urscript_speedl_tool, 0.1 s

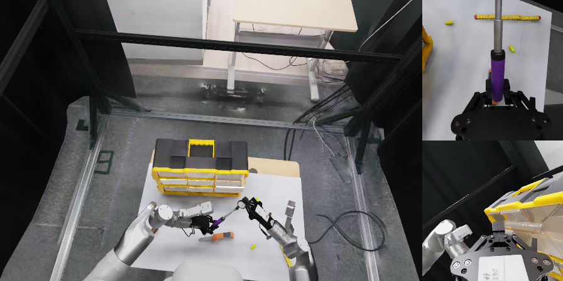R 151 1012 308, -73 -29 62, 42 52 74, 0. L 41 1171 252, 80 60 3, 18 -19 -96, 16. Camera 1346, 2 87 49, 100 -2 0

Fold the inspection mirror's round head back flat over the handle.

speedl(in_tool([-0.144, -0.003, 0.001, 0.00, 0.00, 0.00]), a=5) # right
rq_move(255) # right
speedl(in_tool([0.000, 0.000, 0.000, 0.00, 0.00, 0.00]), a=5) # left
rq_move(255) # left
